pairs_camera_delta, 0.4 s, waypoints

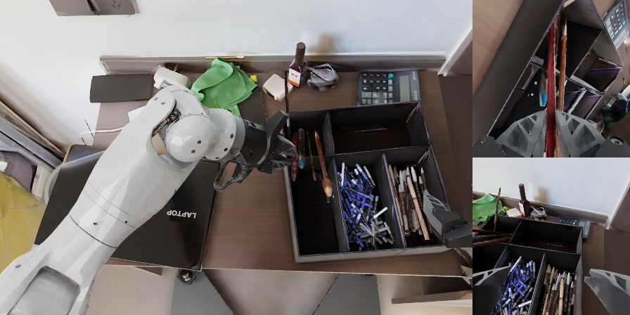R 344 56 606, -17 -50 85, 97 -25 4, 79. L 107 3 729, 73 20 65, 53 -76 -36, 7. Camera 843, -7 -37 -93

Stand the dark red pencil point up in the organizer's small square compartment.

L: position x=+1 y=+4 z=+11 rotation rx=-0.3 ry=+0.1 rz=+0.0 grip=-7
